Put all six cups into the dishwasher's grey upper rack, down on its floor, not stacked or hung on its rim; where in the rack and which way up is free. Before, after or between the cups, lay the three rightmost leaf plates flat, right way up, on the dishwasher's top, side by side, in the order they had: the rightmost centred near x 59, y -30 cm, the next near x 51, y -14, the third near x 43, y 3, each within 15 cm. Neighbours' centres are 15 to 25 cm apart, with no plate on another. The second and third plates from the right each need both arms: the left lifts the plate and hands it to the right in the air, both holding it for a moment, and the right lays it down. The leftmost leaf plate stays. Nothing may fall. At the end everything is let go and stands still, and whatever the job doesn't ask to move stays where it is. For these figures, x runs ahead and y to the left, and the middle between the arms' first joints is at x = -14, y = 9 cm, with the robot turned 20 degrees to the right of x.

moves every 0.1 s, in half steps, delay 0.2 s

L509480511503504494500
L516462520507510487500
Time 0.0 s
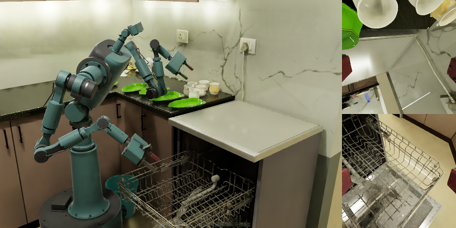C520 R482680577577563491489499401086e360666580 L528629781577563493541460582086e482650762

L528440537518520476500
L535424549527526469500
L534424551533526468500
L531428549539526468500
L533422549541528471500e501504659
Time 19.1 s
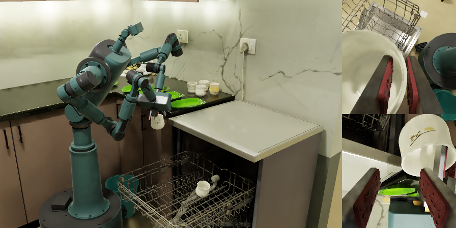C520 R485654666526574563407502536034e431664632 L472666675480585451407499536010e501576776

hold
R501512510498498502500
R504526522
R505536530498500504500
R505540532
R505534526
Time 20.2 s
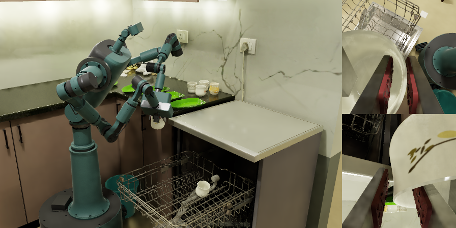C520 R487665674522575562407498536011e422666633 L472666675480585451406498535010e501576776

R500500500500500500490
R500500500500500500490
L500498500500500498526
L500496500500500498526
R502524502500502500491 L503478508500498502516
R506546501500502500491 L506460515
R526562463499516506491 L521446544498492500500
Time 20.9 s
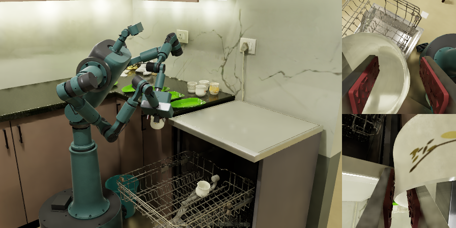C520 R488666675523575563407499536009e421667632 L473664675480585451407499537035e501574780

R546572427499530512491 L536440571498484498500
R555576410497536512491 L554456591496472498500
R556574405497538512491e496512478 L561476604496466498500e478488633
R558574403498538514491e502510482 L564482608496464498500e470502634
R558572405498538514491 L564482608494464499500
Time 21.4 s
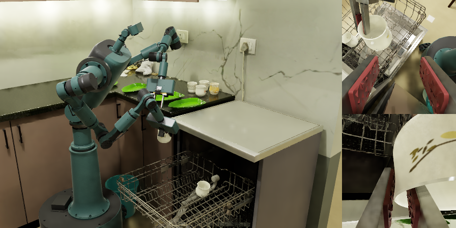C520 R499685657531578554419491559009e418672625 L483652695490584446402501519035e497569803

R558572405497540512491 L564480608494464499500
R558574403497540512491 L562482608494464499500
R556572405499536512491 L562482608494464499500
R556570405499536512491 L562482610496464498500
R551574416497532510491 L562482610496464498500
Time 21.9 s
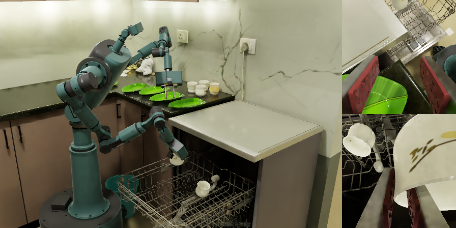C520 R514706631538584540447484583009e421674618 L500647725510581442401503486035e483574836

R545576429497526508491 L562482610494464499500
R531580448499518506491 L562484610494464499500
R522584465500508504491 L562486610494464499500
R514572480 L562490610494464499500
R509556487 L560492610494464499500
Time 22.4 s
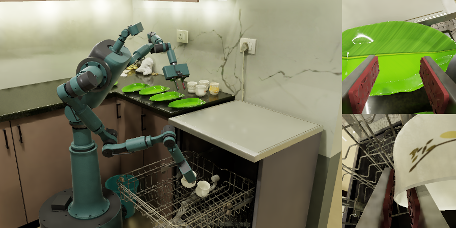C520 R525728614539587531467481593009e426675611 L517644755530578446411503455035e462586858

R503530494 L560496610494464499500
R502504498 L562500610494464499500
Re495504487 L557500604494464499500
Re494504485 L553502599494466499500
L540502574496476498500
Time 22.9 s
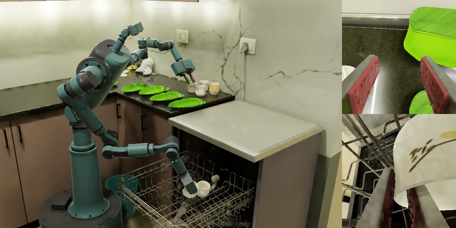C520 R526735612538587531468481593009e427675608 L532643783547576454428502430035e447596865

L527500549498484500500
L514498523498492500500
L504498504
hold
hold
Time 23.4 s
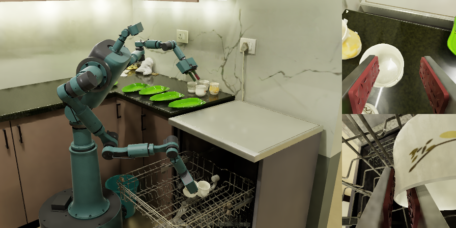C520 R526735612538587531467481593009e427675606 L541643798554574461440501420035e442600867

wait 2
R500514500 L505522493
R502528500500502498492 L513544489498498502500
R500526500 L515556488
R498522500 L517558486
R500512500500500500521 L513550489
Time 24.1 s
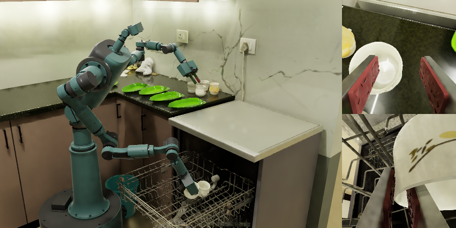C520 R527738612540586531468482593009e426675606 L543650796554574460441500419035e444600866

R500502500500500500521 L509542493
R502480496500500500511 L506524495500500500464
R505460493e504500483 L500506498500500500464
R491434491500498500500e494502485 L500500500500500500479
R475414489498494498500 L500500500500500500487
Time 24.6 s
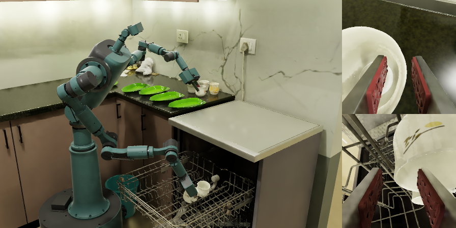C520 R527736612539587531469481593029e425676606 L545659794554574461441499419013e447599865

R462410524499484494500 L500500500500498500487
R452412557501474490500 L500498500500500500487
R449412570501470490500 L500476498
R451412570501470490500 L497452494
R453412569503472488500 L487426475500504500490
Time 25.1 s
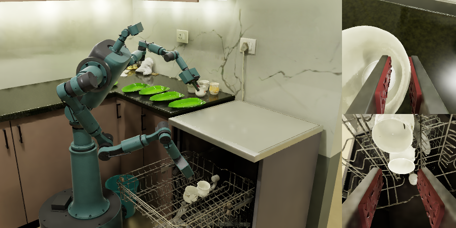C520 R517711620539584537452484586029e421676607 L544658794553575461442499419013e448598865

R453412569503472488500 L475410456502510500490
R451412572501470490505 L455446422504524500490
R453412571501470490505 L438490394504536502490
R453412569501470488500 L432510387504538502490
R453412569501470488500 L432514389506538501490e550448475
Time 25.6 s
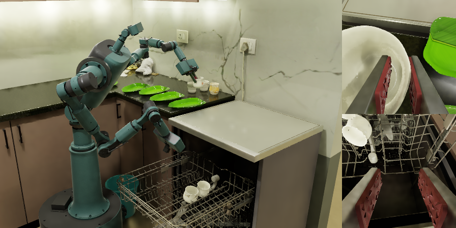C520 R503688639535580549429489569034e421675614 L536643778546576454429501430013e453592863

R453412569501470488500 L432514389506538501490e561436465
R453410569501470488500 L434508388506538499490
R455416565501472490500e532468555 L432512389506538501490
R458420563501474490500e528464559 L432514389506538501490
R469440548501482492500 L432514389506538501490
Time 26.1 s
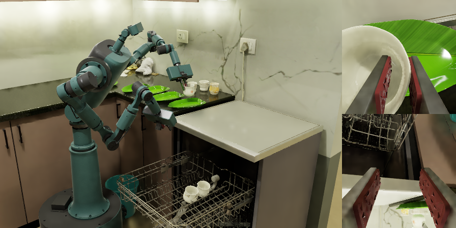C520 R490664658528576559411497546034e427670622 L517647747526579444408503460013e469579851

R477458533501488494500 L430516387506538503490
R490480515502492498500 L428516387504538504490
R498496504 L428516389504538502490
L430520389506536501490
L430522389506536501490
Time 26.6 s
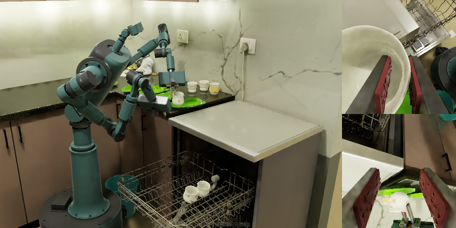C520 R485654666525574563407501536034e432665631 L500650719506582442400502492013e487568829

Re495496513 L430530391504534502490
Re496494515 L430538393504532502490
L433546399504528502490
L436550406504524504490
L450538431504518502490
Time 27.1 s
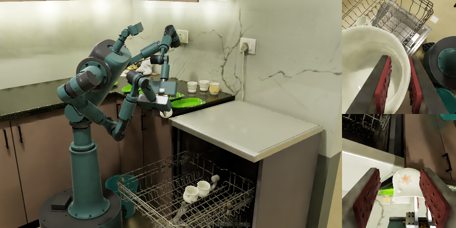C520 R485654666525574563407501536034e431664632 L482658689488584447403501524013e499567795

L465528451502512502490
L480516478502506502490
L493504495
hold
hold
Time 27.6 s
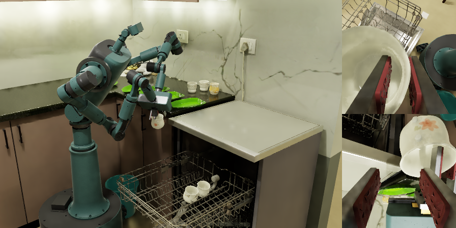C520 R485654666525574563407501536034e431664632 L473665675481585451406499535013e501574776

hold
R501514510498500502500
R504526522
R505534528498500504500
R505538530499500506500
R505532526
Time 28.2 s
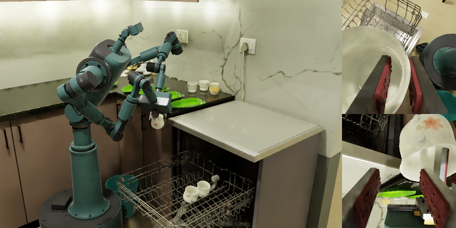C520 R486658670524575562407499536034e428665632 L473665675481585451406499535013e501574776

R504528520
R503516510500500500466e483500510
R500506500500500500466e491496513
R498502502500500500481
R500502500500500502487
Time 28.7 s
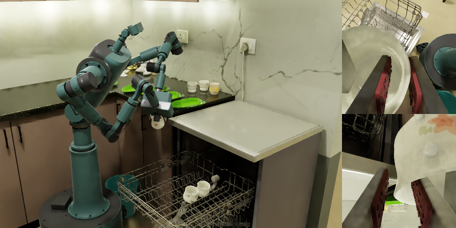C520 R487664674522575562406499535014e424666633 L474665675481585451406499535013e501574776

R500500500500500502487
R502500500500502500487
hold
hold
hold
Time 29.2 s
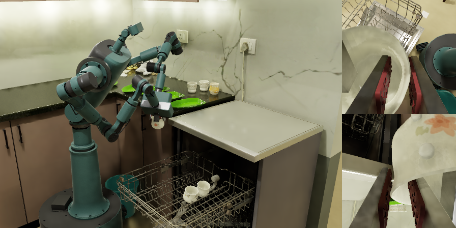C520 R487664674522575562406499534013e423666633 L473666675481585451406499535013e501574776

L500498500498500500523
L500496500498500500523
R502520502500500500489 L503476508500500500514
R502540502500500500490 L508460517
R512556464498510504490 L519448546500492498500
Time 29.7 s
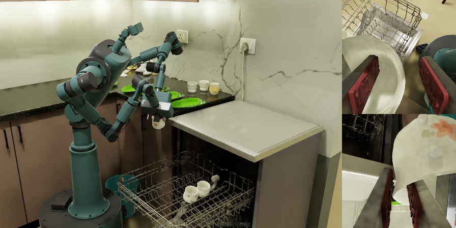C520 R488666674523575562407498537011e422667632 L472663675480585451407499536035e500572780

R523564429499520508490 L530442573498484498500
R526568409499526510490 L542458596496476498500e485474620
R530568402499528510490e481518472 L548478614496470498500e476486635
R530566400497528510490e487514475 L549484617496470496500
R529564398497528510490 L549484615496470496500
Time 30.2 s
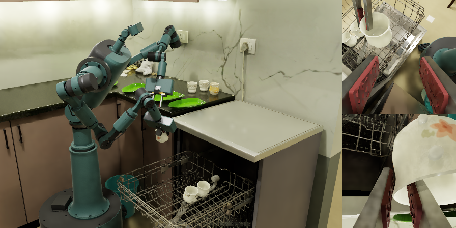C520 R494683656528577557416492553011e416672624 L480652697489584447402500519035e496567803

R529566398499528510490 L549484615496468498500
R530566400499528510490 L547484618496468498500
R530566400499528510490 L547484618494468497500
R529566398499528510490 L547484616494468499500
R530564402497526510490 L547486616496468498500
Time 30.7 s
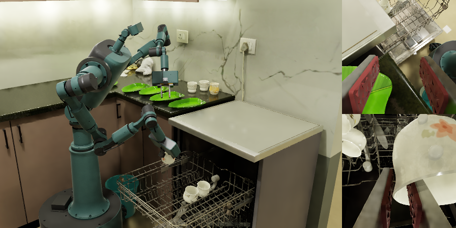C520 R501700631534581548432486572011e414676616 L492648725506582443400502493035e482571836

R528564406497526510490 L545486618496468498500
R526568419499522508490 L545484618494468499500
R523570431499516506490 L545484618494466499500
R517574452500510504490 L545488618494468499500
R515578470 L545490616494468499500
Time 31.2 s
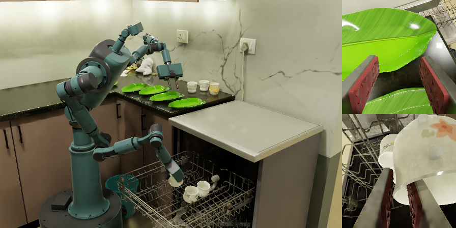C520 R509720605536585538454481587011e417678606 L505644761526579445408503461035e452591863

R510566483 L545492618494468499500
R507550489 L543496618496468498500
R501526494 L543500618496468500500
R500506498 L543502618496468498500
L540502610494470499500e469560489
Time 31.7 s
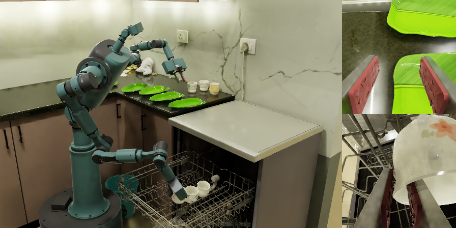C520 R511736600536585538456480587011e417678602 L518643793543577452424502435035e431609867

L537504605494472499500e481554488
L530498577496478496500
L520502554498486500500
L509502527500494500500
L501500506
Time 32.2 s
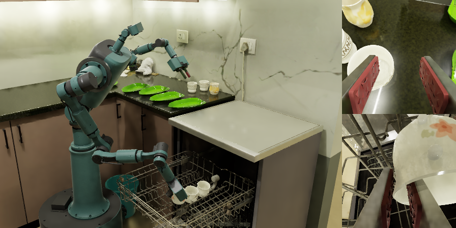C520 R511736600536585538456480587011e417678602 L527643817553575460440500420035e425619866

L500502500
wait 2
R500514500498500502490 L504516496
R500526500 L509530491
R498524502 L513540489500498502500
R498522500 L515548488
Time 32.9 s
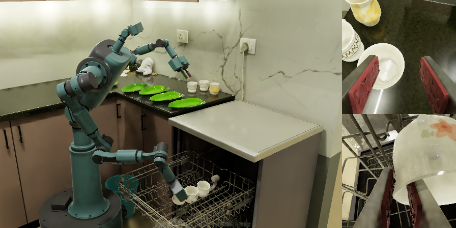C520 R512738601536586537455480587011e418678602 L529645818555574461441501419035e424619866

R500512500500500500519 L513546489
R500502500500500500519 L511540491
R502480496500500500511 L509534493
R505460493 L507530493
R493432493500498498500 L504516496498500502464
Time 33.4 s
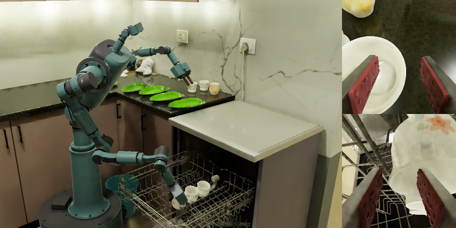C520 R511739600535586538455480587029e417678601 L532657815555574461442500419035e425618866

R477408492500496498500e489502487 L500504500500500502464e504508498
R471406531499486494500e484502502 L500500500500500500480e502510498
R469412570501478490500 L502498500500500498491
R469412586503476490500 L500500500500500500491
R469414586501476490500 L500502500500500500491
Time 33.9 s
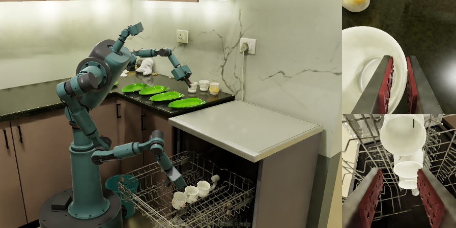C520 R507716605536584540447483583029e416678602 L532659815554575461441500419010e426618866

R471414586501476490500 L500478498
R471412584501476490500 L498454496
R471412584501476490505 L491428475500506500491
R471412586501476490505 L483410454502510500491
R469412586501476490500 L467446419504520500491
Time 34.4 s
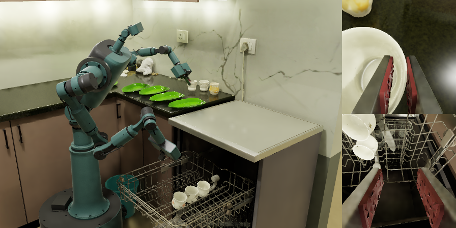C520 R498693629533580550427488568032e417676612 L531651812552575460440499420009e428616866

R471412584501476490500 L454490388504532500491
R473412583501476490500 L449508381504534502491e538468502
R471412586501474488500 L449512381504534502491e548454501
R472416581501476490500 L451508383504534500491
R474418575501478490500e535460563 L449512383506534501491
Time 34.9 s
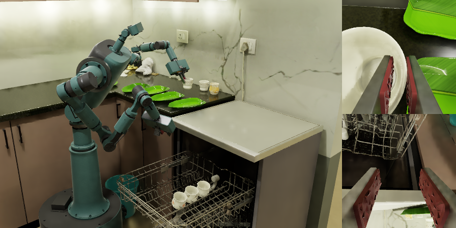C520 R491671650529577557414495551034e424671621 L520645787541577451423500436009e437607867

R480438556501484492500e522466554 L449514381506534501491
R486458540502490496500 L449514381506534501491
R494480521 L447514383506536501491
R499494506 L447514383506536501491
L447516381506534501491e600380379
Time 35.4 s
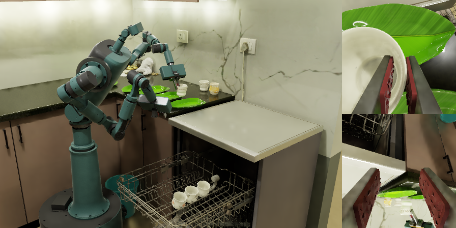C520 R485654666525574562407501537034e431664633 L506647751522579443406502466009e460578855

L445516381506534501491e590398362
L447514383506536499491
L447516381504536502491
L445520381504534502491
L443524383506532501491
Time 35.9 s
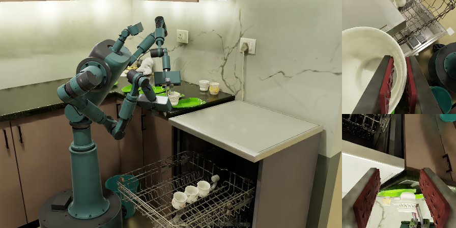C520 R485654666525575562407501537034e431663634 L492651718503582443400502499009e484556822

Re495496511 L445532385506532501491
Re495496511 L446538387504530504491e550556380
L448544393504526504491e540566387
L451550401504522502491
L462540428502518502492
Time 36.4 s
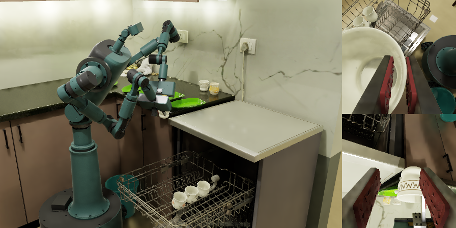C520 R485654666525575562407501537034e431663634 L479659687486584448404501526009e496561790

L473528451502512502492e511546449
L487514475
L497504494
hold
hold
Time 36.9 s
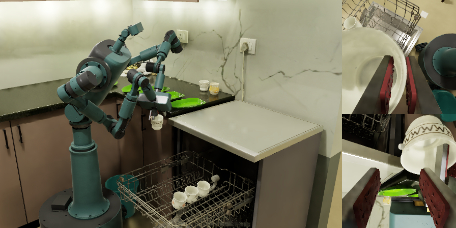C520 R485654666525575562407501537034e431663635 L472666675480585452407498536009e500572774

hold
R501516510500498504500
R502532522501498508500
R505540526501498510500
R505544528501496510500
R503538526501498506500
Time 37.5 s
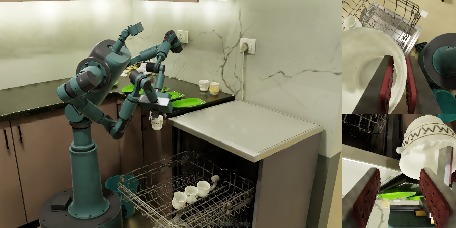C520 R486659670521575562407497536034e428664635 L472666675480585452407499536009e500572774

R502530520
R501516510500500500466
R500506502500500500466e493496511
R500502500500500500481e495496511
R500500502500500500492
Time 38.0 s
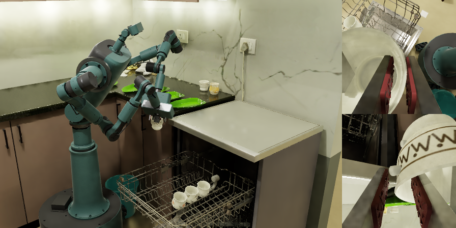C520 R487666674518576563406494534009e424665634 L472666675481585452407499536009e500572774

R500500500500500500492
R500500500500500500492
L500498500498500500528
L500496500498500500528
R502522500500500502493 L503476510500500500517
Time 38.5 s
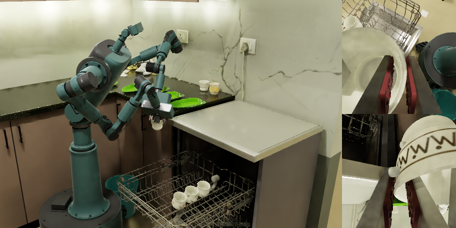C520 R487666674518576563406494534007e423665635 L472666675481585451407499536018e500571775

R504546500500502502493 L506456517
R505558457498510504493 L529446547500492498500
R507562415499518506493 L548442575498484498500
R509562394499522508493 L564458594496476498500e489488626
R510562386497522508493 L574478605496470498500e482502635
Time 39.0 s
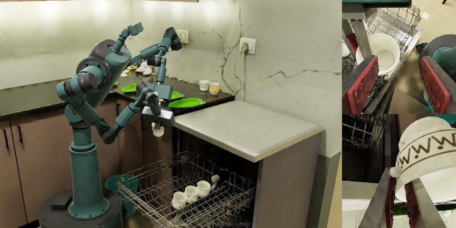C520 R488677665520577561409491541008e419669630 L478654684484585449405500530036e498568789

R510562386497524508493e480520464 L578484608496470498500
R510562386499524508493e482518466 L578484608494468499500
R510562386499522508493 L578484608494468499500
R510562384497524508493 L578484608496470498500
R510562386497524508493 L576482609496468498500
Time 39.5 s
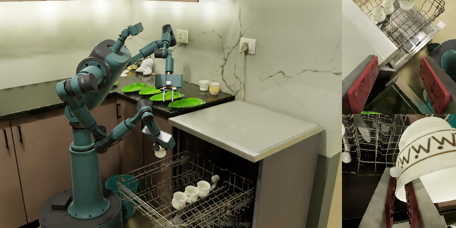C520 R491694634527579554421486560008e414675618 L498649713500582443400501502036e490569823

R510562386499522508493 L574482609496468498500
R510562388499522508493 L576484609496470496500
R508562390497522508493 L576484609494468497500
R510566402497520506493 L574484611494468499500
R511570414499516506493 L574484609496470498500
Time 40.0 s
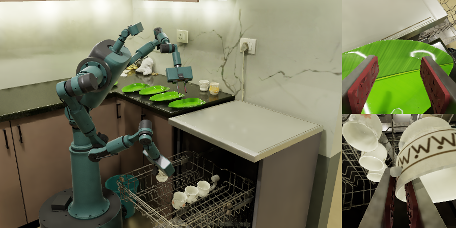C520 R493712603531583546438481576008e412679605 L519645743519580443404503472036e474577848

R510576443500510504493 L574486609496468498500
R510580465 L574490609494468499500
R508568479 L574492609494470499500
R507556489 L574494611496470498500
R504530496 L574498609496468498500
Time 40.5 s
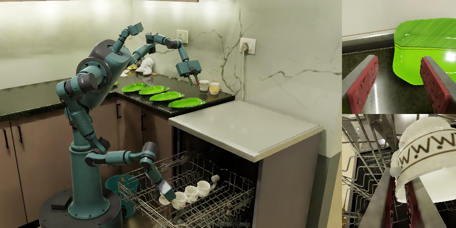C520 R496730590532584544444480581008e411680598 L538642770535577447415503448036e461585859

R502506498 L572500609496468498500
R500500500 L570502605496470498500
L567504599496472500500
L550504575496480500500
L534504551498486498500
